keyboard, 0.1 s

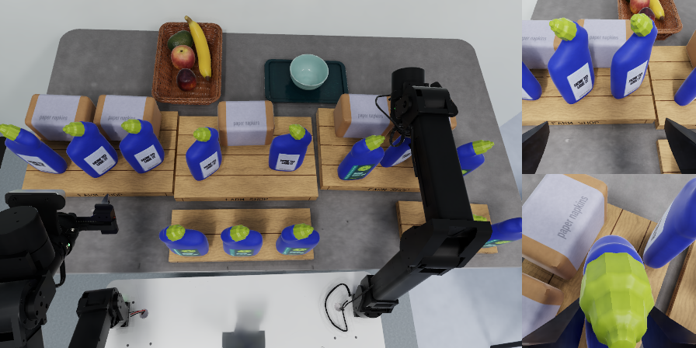R 417 719 400, 56 80 23, 40 -2 -92, 36. L -300 639 194, -2 62 78, 100 1 2, 87. Camera 932, 5 93 37, 100 -6 0

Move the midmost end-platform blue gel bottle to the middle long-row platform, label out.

R> a7 r6 s17 q7 x36
